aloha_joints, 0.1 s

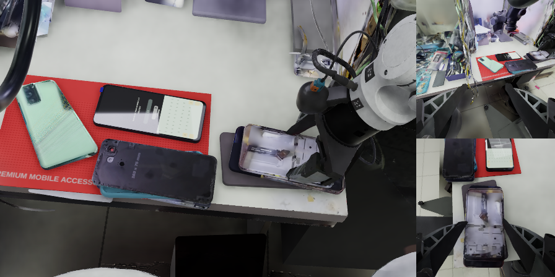R joints -12 -44 -18 -104 56 43 17, 376 -50 33, 10 37 -93, 97 -24 0, 76. L joints 123 -79 -153 -120 2 29 -83, 255 407 154, 74 -31 -59, -38 -92 1, 82. Camera -6 185 711, 51 -14 -85, -9 -99 12
[2.146, -1.385, -2.674, -2.092, 0.039, 0.506, -1.451, 1.00, -0.216, -0.777, -0.319, -1.817, 0.970, 0.742, 0.295, 0.93]

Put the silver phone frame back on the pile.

[2.146, -1.385, -2.674, -2.092, 0.039, 0.506, -1.451, 1.00, -0.220, -0.777, -0.322, -1.816, 0.969, 0.739, 0.293, 1.00]
